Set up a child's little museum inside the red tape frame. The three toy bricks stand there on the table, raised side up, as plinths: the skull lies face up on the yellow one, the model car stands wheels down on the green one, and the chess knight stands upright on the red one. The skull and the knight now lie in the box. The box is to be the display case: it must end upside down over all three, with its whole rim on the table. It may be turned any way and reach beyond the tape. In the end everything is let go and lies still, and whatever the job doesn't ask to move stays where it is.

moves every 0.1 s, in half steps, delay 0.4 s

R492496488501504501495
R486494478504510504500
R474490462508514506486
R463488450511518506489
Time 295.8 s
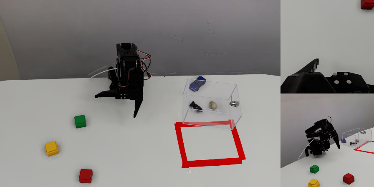C552 R502667356506587451600495502114

R456488438514516506478
R449488428517512507483
R442490420521506506472
R443492417522502504480
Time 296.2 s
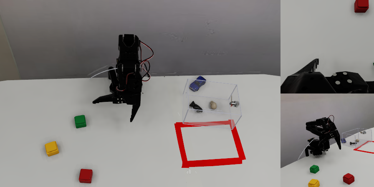C552 R498665351500590456600497495104

R447502422520500501475
R448514426518496500484
R457526437516494500491
R465534445510496499500
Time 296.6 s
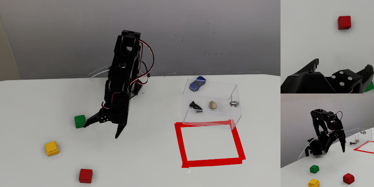C552 R488662335493594468599503489075

R477538462506498500500
R483540475
R489524488
R493510495
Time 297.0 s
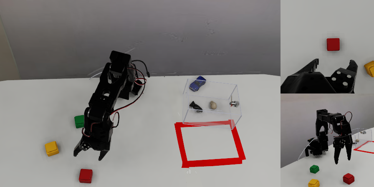C552 R479665320494598480600505492055

R495504497
R496506498
R497506500
R496506501
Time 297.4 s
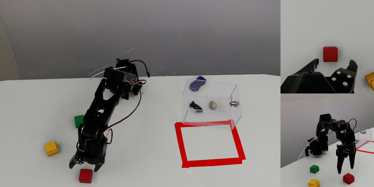C552 R477670316495598482600504493055

R496504498
hold
hold
hold
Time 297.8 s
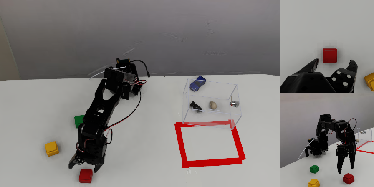C552 R476670316494598482600505493055

hold
R500520500503498500500
R503542500
R497542500
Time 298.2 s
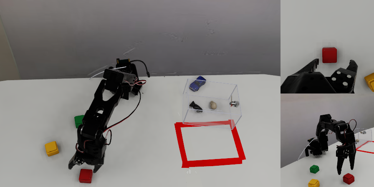C552 R476671316494598483600504493055

R493532498
R495516497500500500465
R497502497499500501465
R499500499499500501476
R499500499500500500489
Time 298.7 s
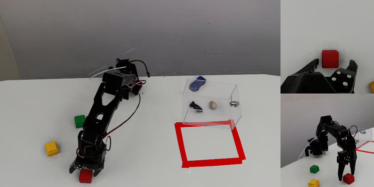C552 R476678316495599484600504494055

R500500500500500500489
R500500500500500500489
hold
hold
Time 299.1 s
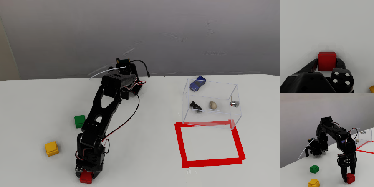C552 R475679315494598483600505494031

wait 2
R500484500
R500468500
R520452504500490500490
R539440505499480501490
R578444516501458501490
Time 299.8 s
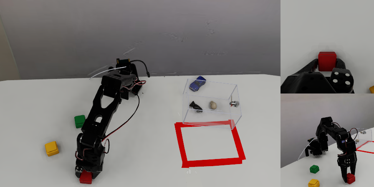C552 R475679315494598483600505494031

R613452522501438504490
R626466525498428504490
R627484529501426504490
R627494529501424504490
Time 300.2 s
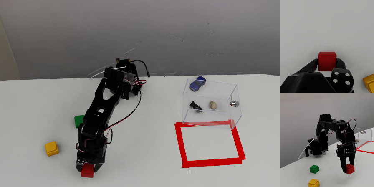C552 R479669317495598482600506503031

R624498529498422504490
R623500530498422504490
R624500532500422503490
R627506535501424504490
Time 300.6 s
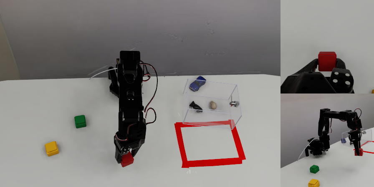C552 R504663322501599484585507552031

R628512536501424504490
R621530534498430504490
R616546534500438503490
R581552525500458503490
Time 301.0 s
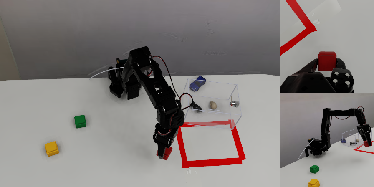C552 R530663328509598484544511589031

R549552516497476500490
R522544507500490500507
R511534509
R508516506500496500514
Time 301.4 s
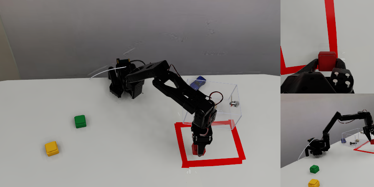C552 R553670334511599489498511599031

R505506509
R505504509
R505500506499498499492
R505500506500498500490
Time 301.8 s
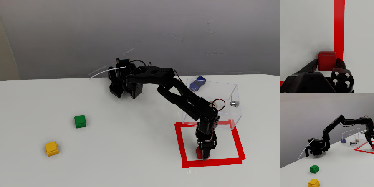C552 R557678334512599490492511599033

R505502506500496500493
R505498503
hold
hold
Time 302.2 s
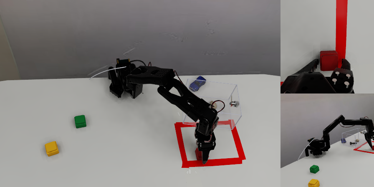C552 R556679335511599491492510599039

hold
R503496500499502499506
R504492504497502497506
R503494503499502499505
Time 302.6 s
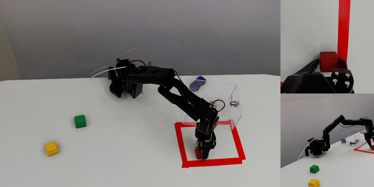C552 R557679335510599491491510599035

hold
hold
hold
hold
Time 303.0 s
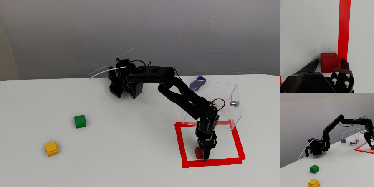C552 R557679336512599490490511599039

R499484501
R497466503
R483462499
R470460497499504499500
R434458497499512501500
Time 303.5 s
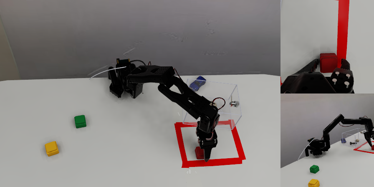C552 R558678336512599490490511599040

R406448493499520501500
R384460490499530501507
R373476492500536503507
R369488494500544503511
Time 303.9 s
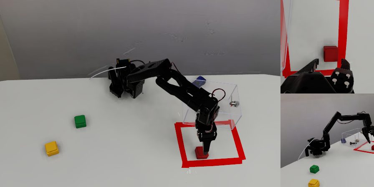C552 R553670338511599490491511599040

R368496496500548503508
R368502502500554503505
R369502504499558501500
R368498502500558503500
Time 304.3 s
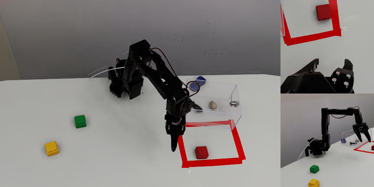C552 R530662336508599488513511599047

R367496501501560501500
R368494499500558503500
R368494499500556503500
R369502504500550503500
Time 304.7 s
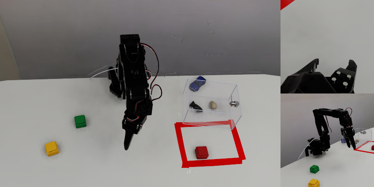C552 R502662337501599487550511586053

R369510509500546503500
R383530510500536503500
R393548506500528503500
R430548503500516503500
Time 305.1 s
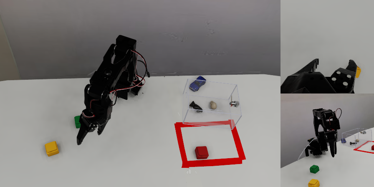C552 R475660335493599485580515559053

R459540502499508501500
R480520502
R488506505
R491500502
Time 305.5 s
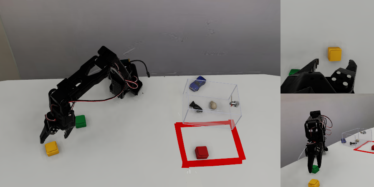C552 R453667336489599488591515539053

R493500504
R493500504
R493500504
R494502502
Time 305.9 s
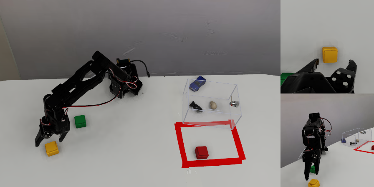C552 R450671336489599488592515537053

R497502503
hold
hold
hold
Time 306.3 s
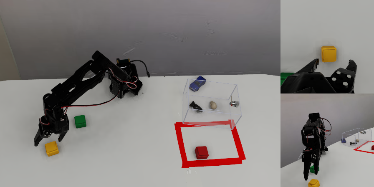C552 R450671336488599488592515537053

hold
R504520499
R507540496
R504540496
R499534493
R499516493500500500466
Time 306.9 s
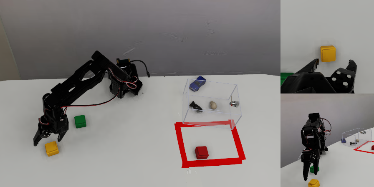C552 R449671336487598487592517536053

R502504496500500500466
R503500497500498500476
R503500497500498500489
R504500496500500500489
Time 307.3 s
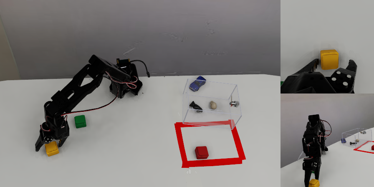C552 R449679335488599488592516537048

R503502497500500500489
hold
hold
hold
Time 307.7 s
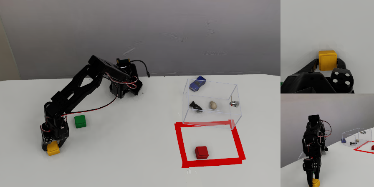C552 R449679335488598488592516536032

hold
R500484500
R500468500
R524454503500492500490
R544444504499484501490
R586452509500468503490
R617460511500454503490
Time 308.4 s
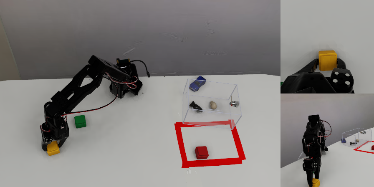C552 R449678335488599488592515537032

R630470508495440507490
R633482505493432507490
R633490511491428505490
R630492513490424504490
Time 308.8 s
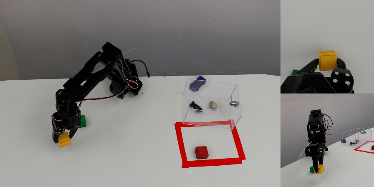C552 R461667337488598485585518549032

R621494516490422504490
R616494520490420504490
R614496520493420501490
R612496518497420503490
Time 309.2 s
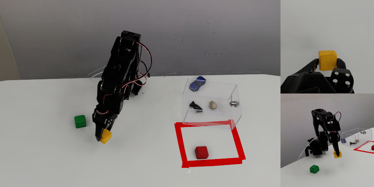C552 R489663339494597475551525582032

R621494510500422503490
R629494503501424504490
R630498499504432507490
R630502499505440509490
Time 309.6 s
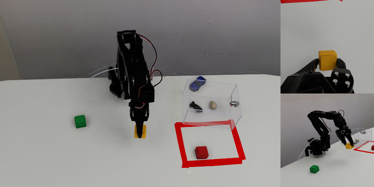C552 R513662342509595470497531595032

R619512504506452510490
R606520505506460510490
R586532507505468509490
R572542509504476507490
